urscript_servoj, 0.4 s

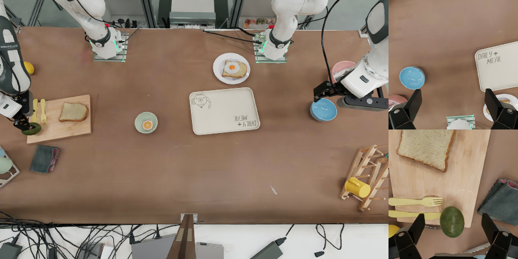R joints -23 15 -1 -122 0 138 -131, 522 -768 137, 0 -3 -100, 96 28 -1, 88. L joints -1 4 -3 -93 2 94 3, 568 488 423, -4 3 -100, -13 -99 -3, 88. Camera 884 8 1035, -33 1 -95, 0 100 1
servoj([-0.4049, 0.2593, -0.0187, -2.1263, -0.0067, 2.4101, -2.2799]) # right
rq_move(1) # right
servoj([-0.0258, 0.0668, -0.0461, -1.6203, 0.0395, 1.6328, 0.0445]) # left
rq_move(0) # left

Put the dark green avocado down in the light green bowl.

servoj([-0.4839, 0.3831, -0.0125, -1.9659, 0.0278, 2.3597, -2.4635]) # right
